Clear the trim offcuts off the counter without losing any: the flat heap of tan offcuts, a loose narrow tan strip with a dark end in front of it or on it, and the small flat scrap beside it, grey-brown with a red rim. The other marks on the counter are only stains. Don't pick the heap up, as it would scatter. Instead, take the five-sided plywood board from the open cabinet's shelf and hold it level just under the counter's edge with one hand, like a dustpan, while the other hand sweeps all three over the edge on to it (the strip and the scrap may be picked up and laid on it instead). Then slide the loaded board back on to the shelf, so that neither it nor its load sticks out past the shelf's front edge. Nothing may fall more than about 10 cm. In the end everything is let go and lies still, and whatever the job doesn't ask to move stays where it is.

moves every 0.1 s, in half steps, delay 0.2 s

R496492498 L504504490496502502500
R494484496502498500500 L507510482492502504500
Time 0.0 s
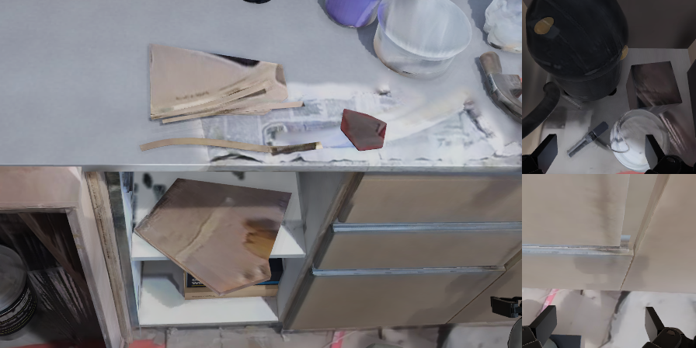C557 R660775360497587549600498510088e598766240 L353778387496588548600500509088e383732239

R486466489504496502500e476486507 L516520459484506509500
R481452485504494502500e471482511 L523528443477508513500
R473432477504494500500 L532536425471510517500
R467420474504492502500 L534540420469510519500
R463408472508490504500e496482506 L540534418473512519500
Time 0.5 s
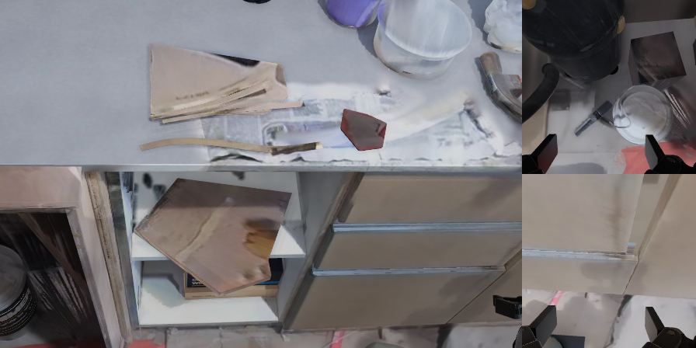C557 R656765358495585552599498513088e596764241 L358784375490594532600509502088e384737236

R463404472508490504500e496476508 L546524420479514519500
R461404474506492502500 L558508423485518519500
R457406474506490502500 L566498427491518518500
R455406478508490504500 L575486433497520516500
R453408482508492504500e503468512 L577482436499520516500
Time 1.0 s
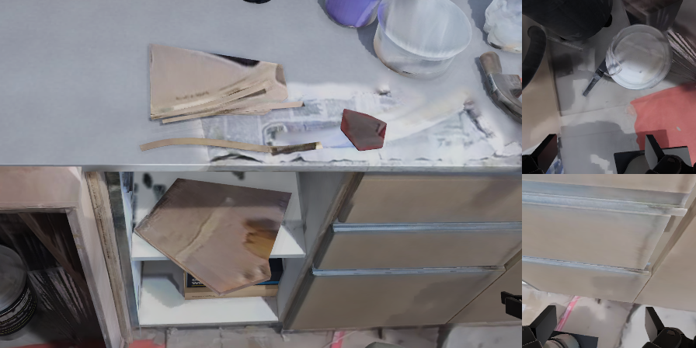C557 R646740351488581558598499521088e594759243 L372789355477596517595526484088e379749228

R446408489504494502500e493462516 L585472440503520514500
R442412491504496500500 L589466444507520514500e436526495
R438412495504496502500 L591462444509520514500e438512501
R438414495504496504500 L593462444509520512500
R436414497504496502500 L594462450509520512500
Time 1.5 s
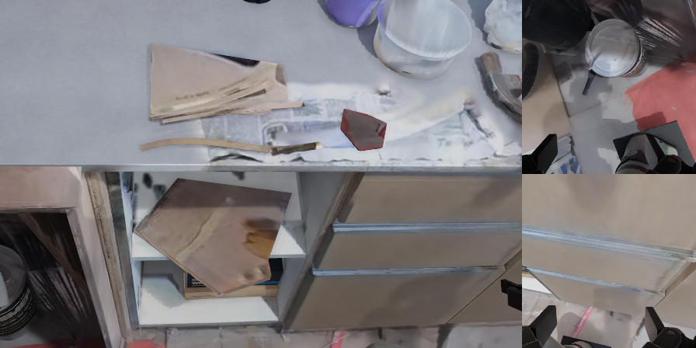C557 R632716348483576563596499526088e595751246 L394782339468591527585540467088e367760223

R434412501504498502500 L598462455511520515500
R434414499504498502500 L606464459513520515500e497468512
R436414497504496502500 L610462461515522513500e499462514
R436414499504496502500 L616464463518522511500
R436414497 L616464469519522513500
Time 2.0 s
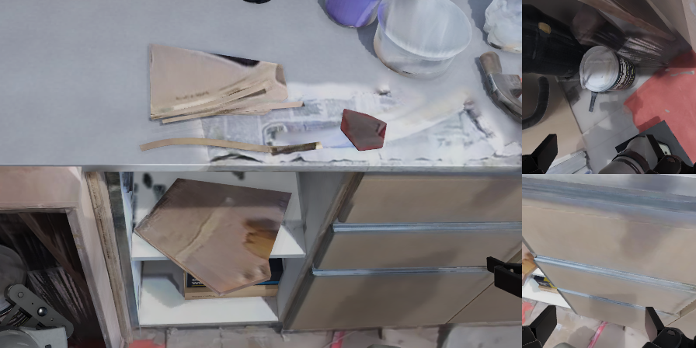C557 R615693347480573566596500529088e596742251 L421771328465582545571555456088e363757225

R432420497504498502500 L619470476519522515500
R428422497 L623470480519522515500
R422436494504500502500 L625476488519520515500
R416444492502502500500 L624480494521520517500
R408458492502506500500 L626486504523520517500
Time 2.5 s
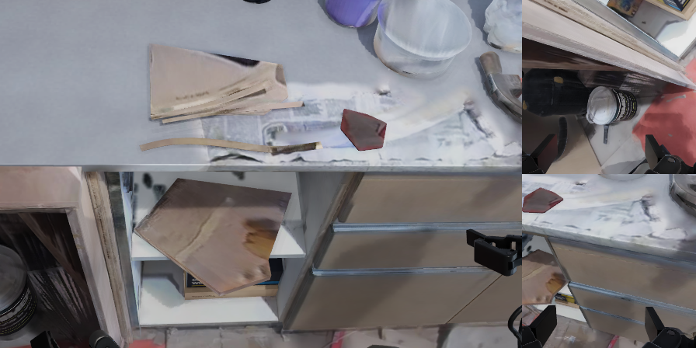C557 R596673346478569568595500531088e596732258 L452763321468567567553571454088e373752226

R404466489500506500500 L628488510523520519500
R400474489502506500500 L626490510523518519500
R398476487502508502500 L628492512523516519500
R396476487500508502500 L625494520521512521500
R396476489500508500500 L623498526521506523500
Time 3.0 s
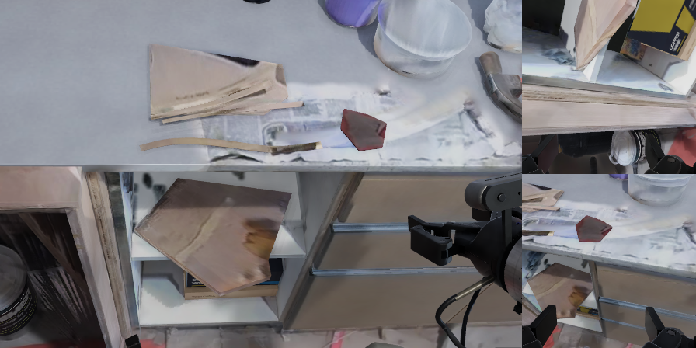C557 R571664344481567571597500525088e590728264 L486761323473545585532587463088e395753229

R404476491500506500500 L624500536523502523500
R410478490500506500500 L624504538523500523500
R426482489 L609504531521498521500
R440484493500504500500 L595500525517498519500
R464490498 L563498513511498513500
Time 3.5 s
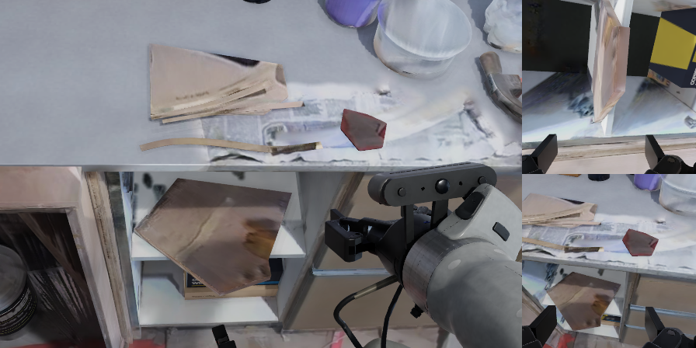C557 R546659340485567573598499520088e584723272 L517762332469521593511598481088e422761239

R476494497 L540500508508500508500
R490496498 L514498501
R496498500 L502498498
hold
hold
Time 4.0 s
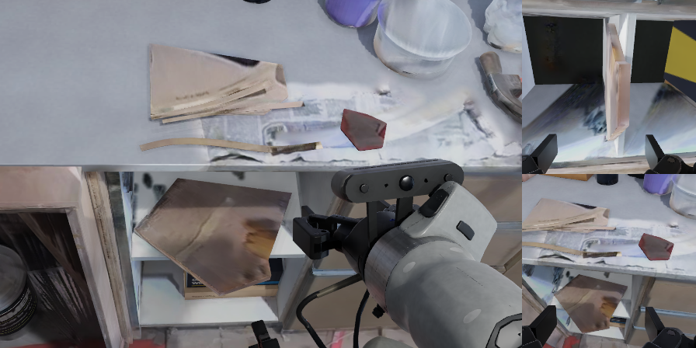C557 R540657340486567573598500519088e583720278 L527762334468513594504599487088e434767248

hold
hold
Re526494493
Re555486491
Re578478494
Re580476504
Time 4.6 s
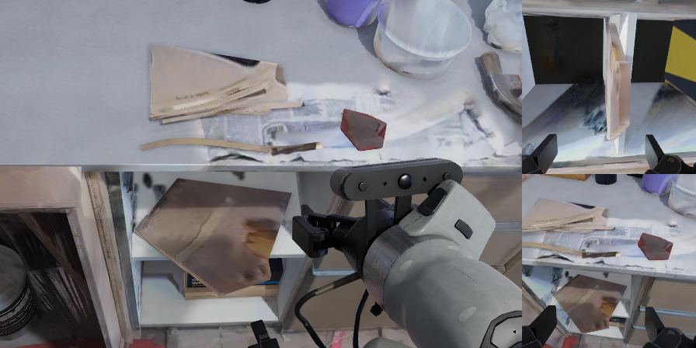C557 R540658340487567573598499518088e587719278 L527762335467513594504599487088e434767248

Re569474517
Re561474527
Re558474537
Re554474545
Re545474554
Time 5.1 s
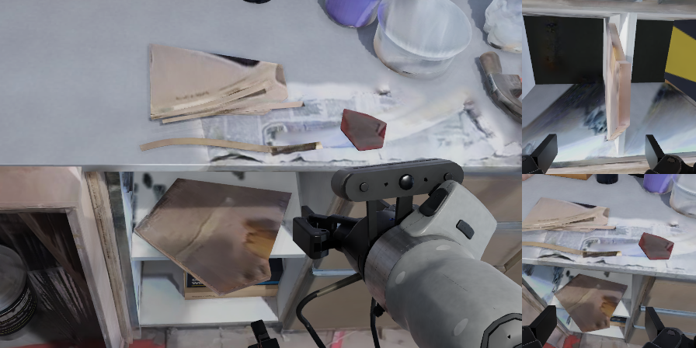C557 R540658340486567573598500519088e604713282 L527762335467513594504599487088e434767248

Re535476556
hold
hold
hold
hold
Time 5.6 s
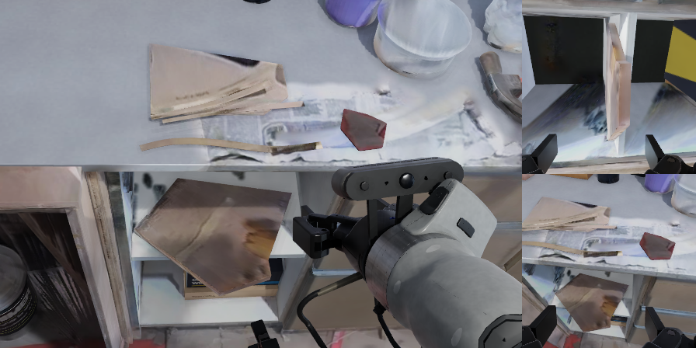C557 R540658340486567573598500519088e612708291 L527762335467513594504599487088e434767248

hold
hold
hold
L500506510502498500467
L499514520504496502467
L498530544510492502469
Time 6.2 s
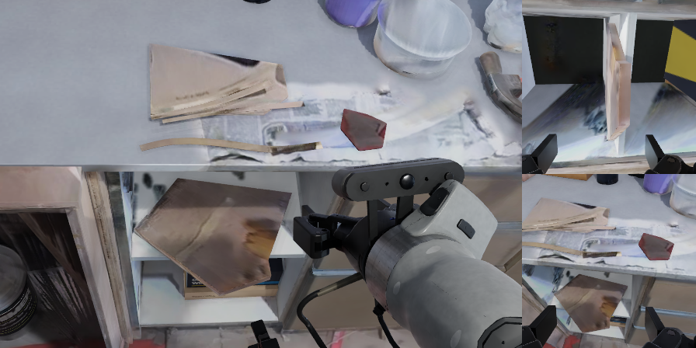C557 R540658340486567573598500519088e612708291 L526762335467513594504599488086e435768249

L499542560514492505479
L497546572514492507489
L493540570514492505500
L483522567510494502500
L479512567506498500500e504492506
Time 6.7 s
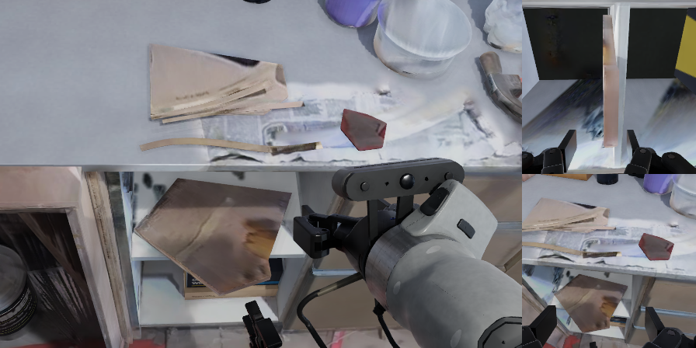C557 R540657340486567573598500519088e612708291 L525772351460502592500600498055e438774252

L473502565e494476498
L471500561
L474498551
L480502541
L487498523
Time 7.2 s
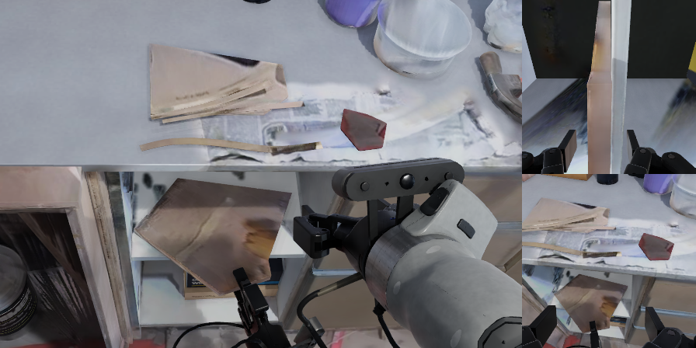C557 R540657340486567573598500519088e612708291 L518774368459500591500600500055e439773253

L491496514
L498496504e500488502
Le500488504
hold
hold
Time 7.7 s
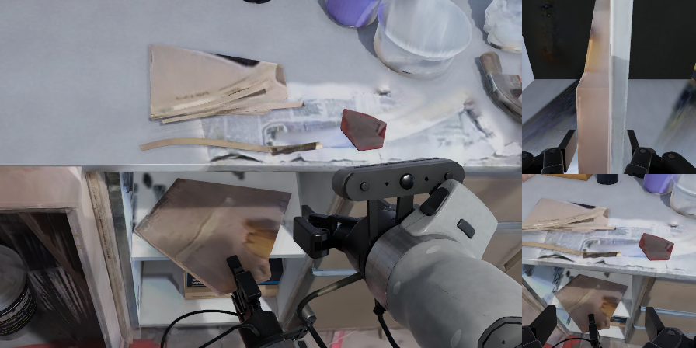C557 R540657340486567573598500519088e612708291 L517774371459500591500600500055e439773253

hold
hold
hold
hold
hold
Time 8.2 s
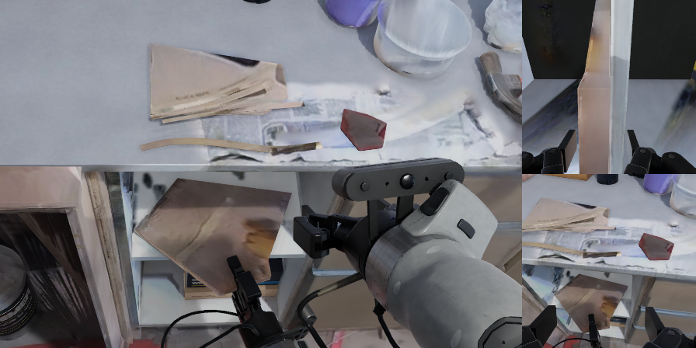C557 R540657340486567573598500519088e612708291 L517774371459500591500600500055e439771253

hold
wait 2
L498500500498500500460
L498500502498500500460
L498500502500500500460
L500502500500500500460
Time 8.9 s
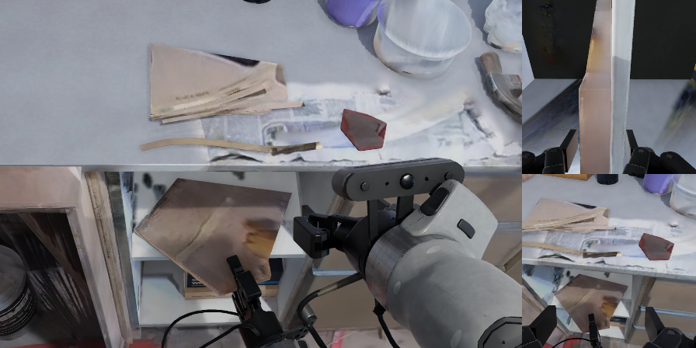C557 R540657340486567573598500519088e612708291 L517773371459500591500600500043e439772253

L500500500500500500468
L500500500500500500477
L502494496500500500477
L502490492500500500477
L507480476
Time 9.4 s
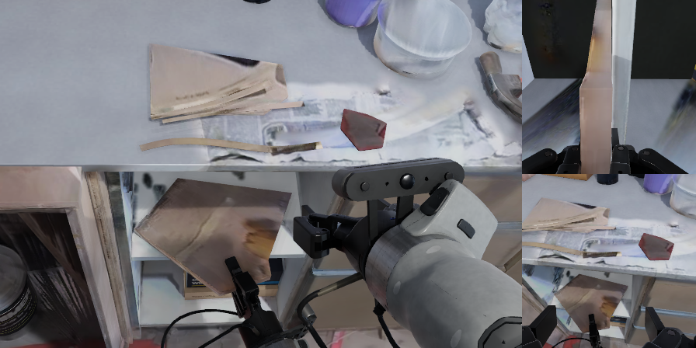C557 R540657340486567573598500519088e612708291 L516773371459500591500600500023e439771253

L510470462
L509462438
L505458426
L500450410
L496444406504504502490
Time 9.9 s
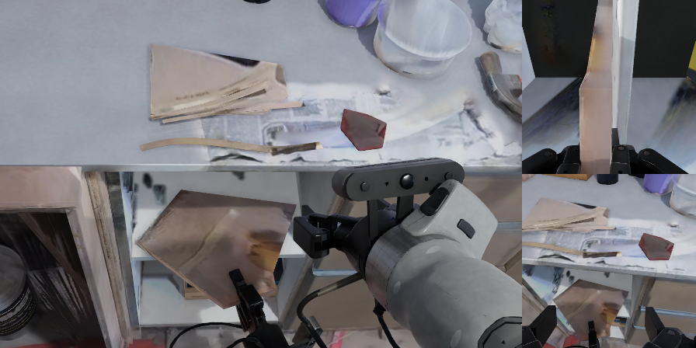C557 R540657340486567573598500519088e612708291 L519770359459502591501600498023e436770250

L488430405504514502490
L480416411504522502490
R498500502 L472402417504532502490
R496500502 L470398420504536502490
R488502509 L472396425506540502490
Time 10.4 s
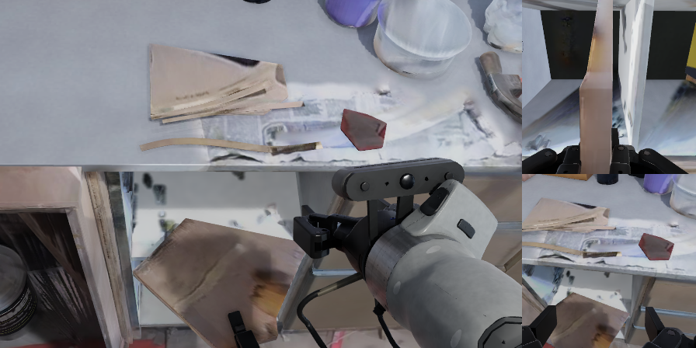C557 R540658340486567573598500519088e612708291 L517756334473502596501600498023e420764238

R481502515 L467398428506538502490
R469504527500496500500 L471392443506540500490
R462502532 L470386455504544500490
R456504536500494500500 L465378470504546502490
R454506538500494500500 L463378478504548502490
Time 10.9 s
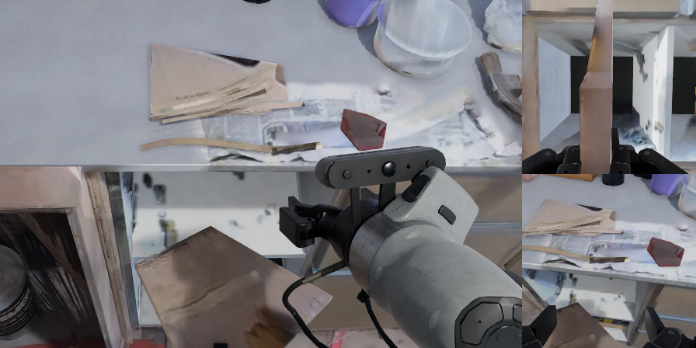C557 R534658345484567572598500521088e610707293 L510732316510501599501600499023e388752228

R452506540500494500500 L463378482504548500490
R452506538500494500500 L467378480504548498490
R452504538500494500500 L471384485504540500490e420464534
R456502536500494500500 L476390489504534500490
R465502530 L488408499504520498490
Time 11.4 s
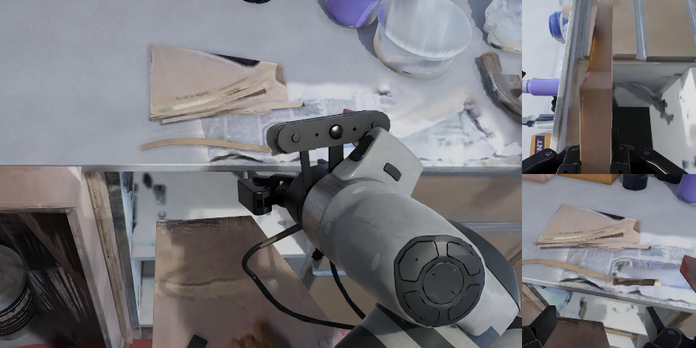C557 R521660355480568571596500527088e607706299 L501702309550502586500600498023e361741233

R473500527500496500500 L498422508504510500490
R481500515 L502446510
R490498510 L504458504
R496498504 L502476500
L500484500
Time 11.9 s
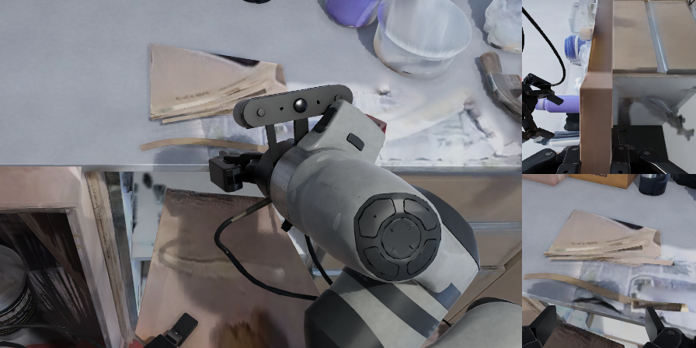C557 R514661361478568570595500530088e603705303 L499688310558502581499600498023e355735239

L502484500
L502484500
L502484500
L502484500
L502484500
L502488500
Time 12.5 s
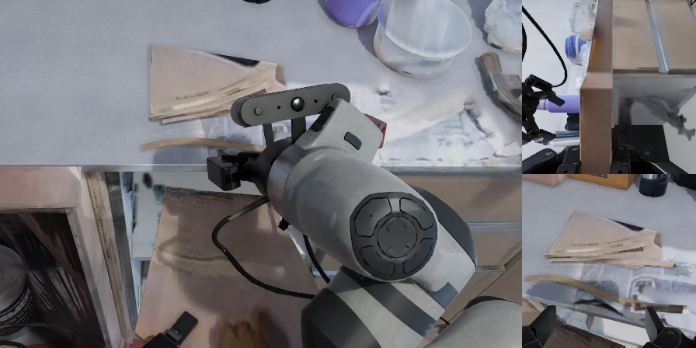C557 R514661361478568570595500530088e603705303 L499687310558501581499600499023e355734239

L502496500
hold
hold
R497500516500498498482 L500498502
R494502534500498498482 L500498506
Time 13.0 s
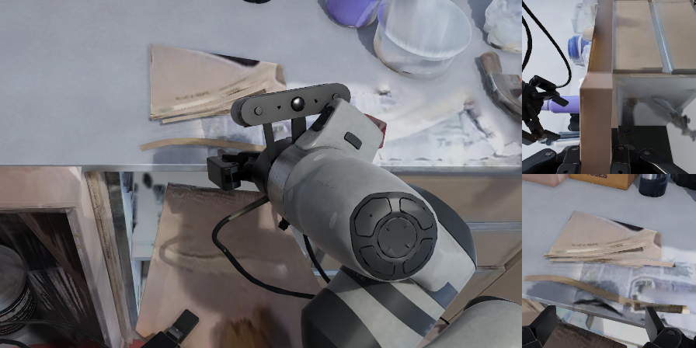C557 R514661361478568570595500530088e602705304 L500686311558500581499600500023e355734239

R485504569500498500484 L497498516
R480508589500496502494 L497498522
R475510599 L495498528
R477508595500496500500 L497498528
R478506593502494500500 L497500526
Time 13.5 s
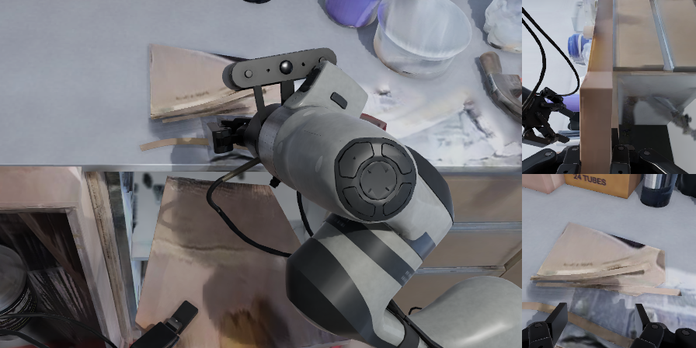C557 R511662380477568569595500532070e601705310 L499686315558500581500600500023e356734240

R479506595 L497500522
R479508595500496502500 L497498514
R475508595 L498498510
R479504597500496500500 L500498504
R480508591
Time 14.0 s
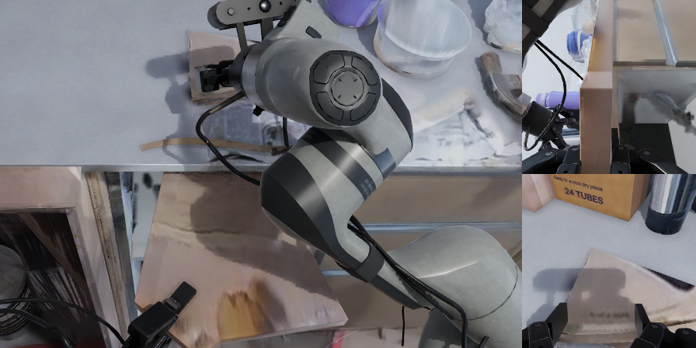C557 R505665405475568569594500535070e596705322 L498686320558500581500600500023e356733240

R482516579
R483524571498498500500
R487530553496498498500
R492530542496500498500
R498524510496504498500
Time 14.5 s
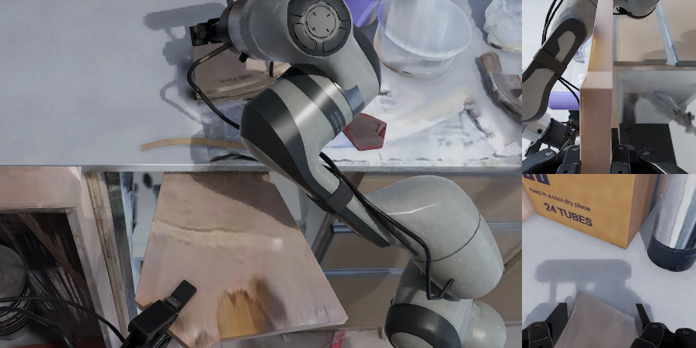C557 R500671427474570567593500536070e590708334 L498686320558500581500600500023e356733240

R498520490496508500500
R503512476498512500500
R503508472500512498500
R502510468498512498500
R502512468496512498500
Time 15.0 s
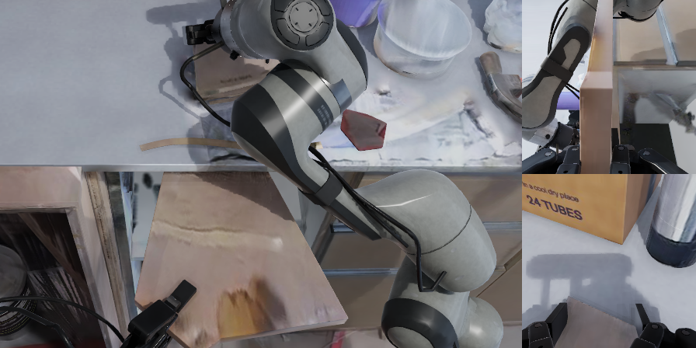C557 R501674426479571567596500529070e589708335 L498686320558500581500600500023e356733240

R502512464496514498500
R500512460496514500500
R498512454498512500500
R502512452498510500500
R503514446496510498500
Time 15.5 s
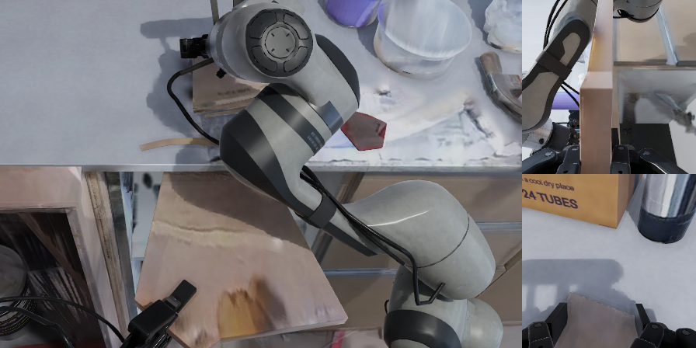C557 R501674418486571569598501519071e588708333 L498686320558500581500600500023e356733240

R503514446496512498500
R500500500500500500500
R500500500500500500500
R504500508
R498502492
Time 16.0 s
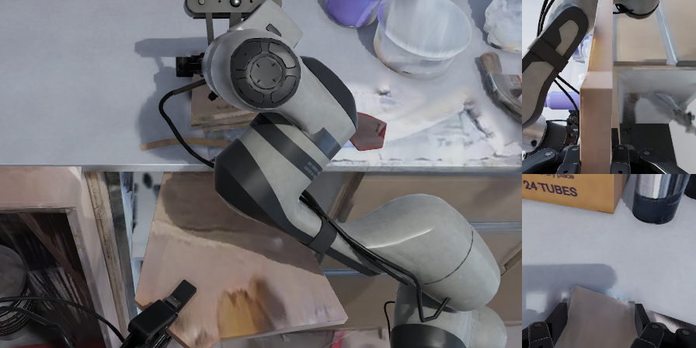C557 R503674412490571570599501514071e588707329 L498686320558500581500600500023e356733240

R498500492
hold
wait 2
R500496500
R500494500
R498480494502498500500
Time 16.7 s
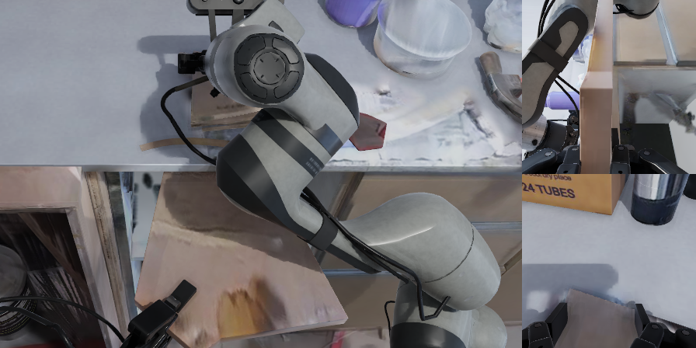C557 R503674411490571570599500514071e588707330 L498686320558500581500600500023e356733240

R498468492504494500500
R507460470504492500500
R516460453506490500500
R526464425506490500500
R534472412504492500500
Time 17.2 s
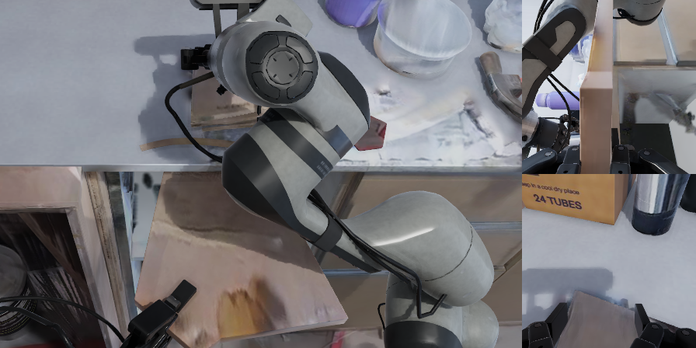C557 R504666406486568572598500519071e587708328 L498686320558500581500600500023e356733240

R538482410
R536488414
R536494412
R539492406
R536494408
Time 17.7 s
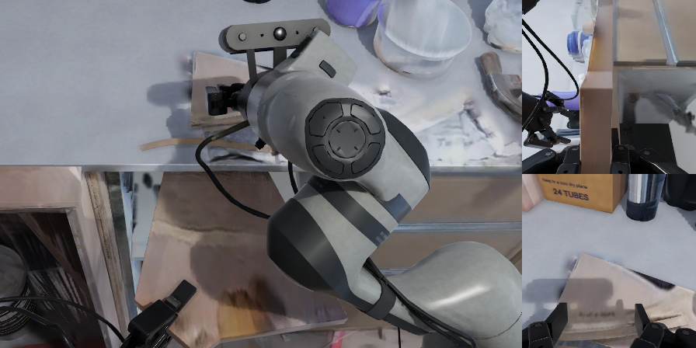C557 R513660382483567573597500522071e598705314 L498686320558500581500600500023e356733240

R534494414
R523498441
R516498461
R505500486
R498502496
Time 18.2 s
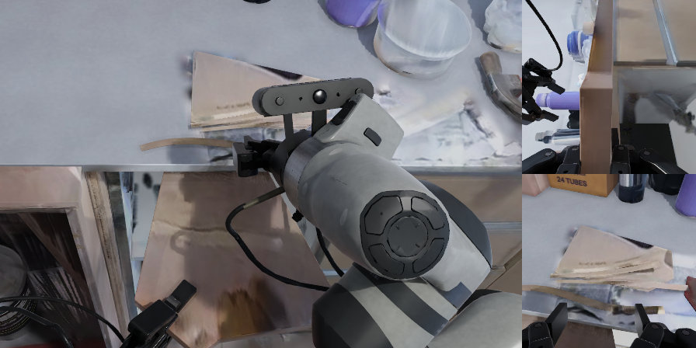C557 R521658363484566573598500522071e603705306 L498686320558500581500600500023e356733240

hold
hold
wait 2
R499502516498498500486 L502500500
R498506534496494500486 L504500500
R501508572494488498488 L508500498500498500490
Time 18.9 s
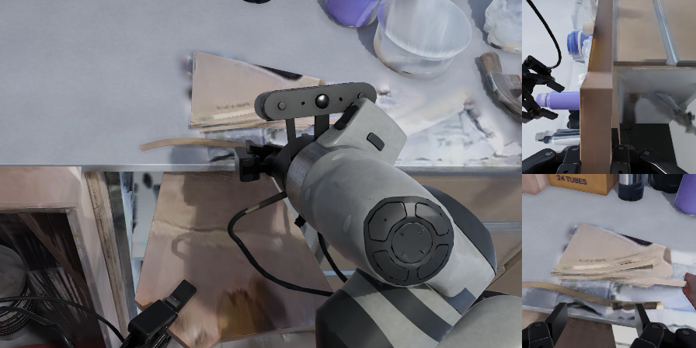C557 R521658363483567572597500523068e604705306 L498685320558500581500600500023e357733240

R502512592494482498500 L512500497
R503514602492480498500 L516500497500494500490
R501514598492480498500 L516500497
R499512596492480498500 L518500497498494500490
R497512598492480498500 L518500495498496500490
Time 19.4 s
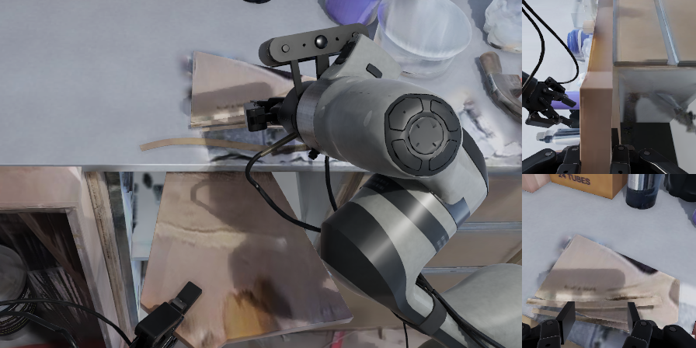C557 R522662386475572565593499537056e606704312 L501685320556500583500600501023e360733239

R501512598492480498500 L518500497498494500490
R501512596492480498500 L518500497500494498490
R504516588492482498500 L516500499
R506522580492484496500 L512500499500496500490
R507528564492486496500 L506498498
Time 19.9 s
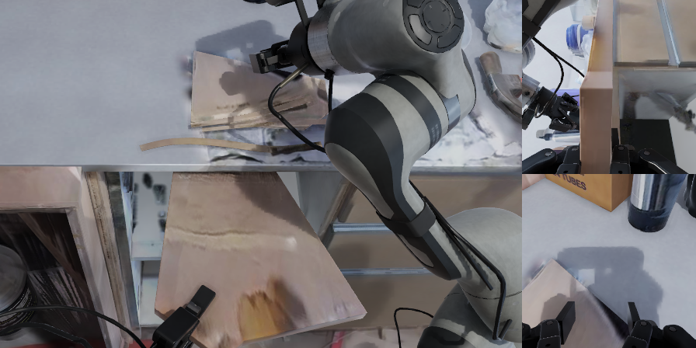C557 R522666412467577555585500552056e602704324 L505686319552499585500600501023e365732239

R507528556492488496500 L504500498
R506528532492492494500
R501526512490496494500
R498516490494498496500
R499508484496500498500
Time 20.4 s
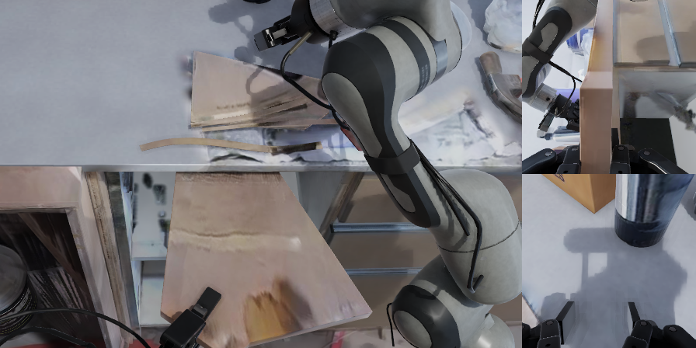C557 R523674425467583545581500559056e597706334 L506686318551500586500600500023e366732238

R497506478
R497506478
R497506480
R497508478
R495508476496500498500
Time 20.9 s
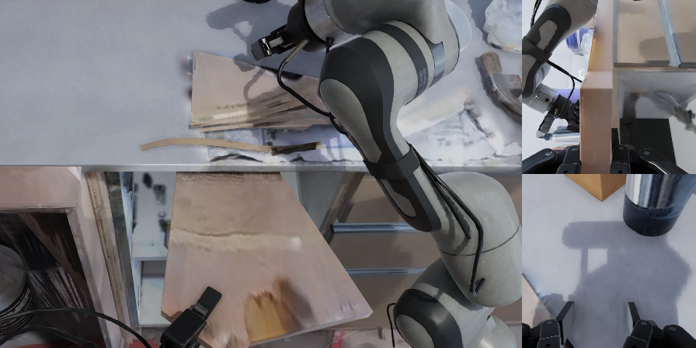C557 R522675420467583544581500559057e598706333 L506686318552500586500600500023e366732238

R495508472e502498490
R496508466496502496500
R496508462496504496500
R496508458496508498500
R496508458496510498500
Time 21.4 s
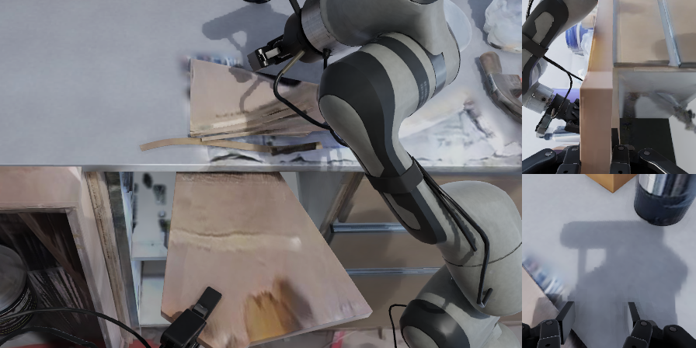C557 R521675414469584544581500558057e599705329 L506686318551500586500600500023e366732239

R496508456498510498500
R494508452498510498500
R498508454498512498500
R498508454498512498500
R496508454498514498500
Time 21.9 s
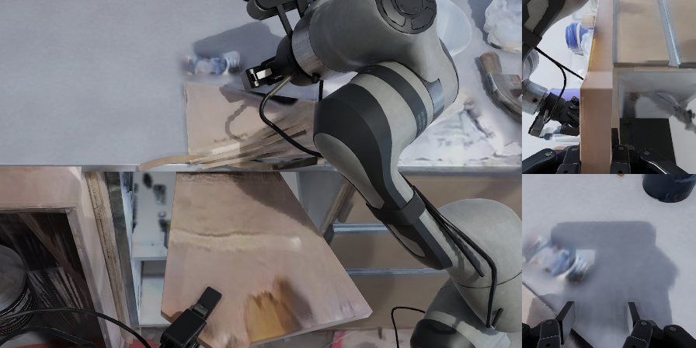C557 R520675403473584546587501550057e601704324 L506686318551500586500600500023e366732239

R500500500500500500500
R500500500500500500500
R511500531498506504500
R496504504
R497500488
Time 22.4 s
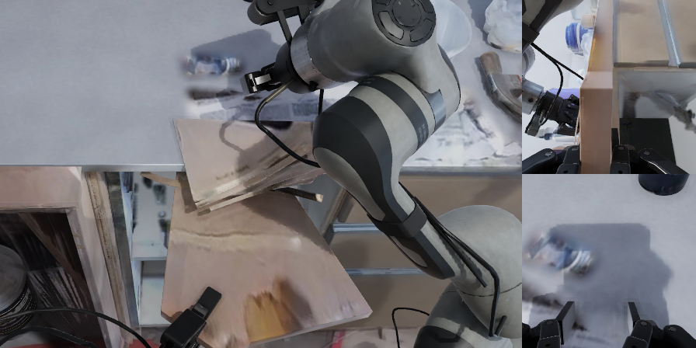C557 R520675404474584547589502546057e601704323 L506686318551500586500600500023e366732239

R504500498
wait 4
R502498500
R500496498
R493496488502512500500
R485496477504522500500
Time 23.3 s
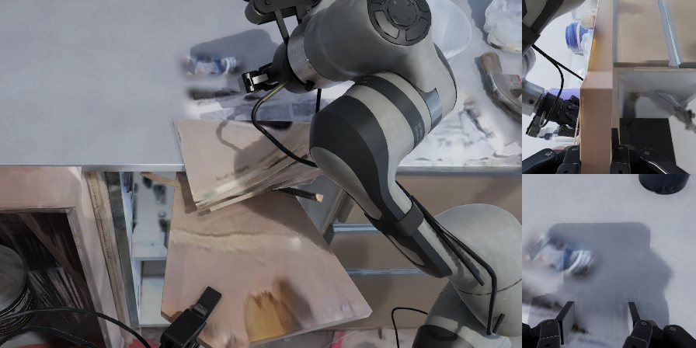C557 R519674402474584547589502546057e600704323 L506686318551500586500600500023e366732239

R478500465506530498500
R480500465506534498500
R481500469506528498500
R483500471506524500500
R495502476502514500500
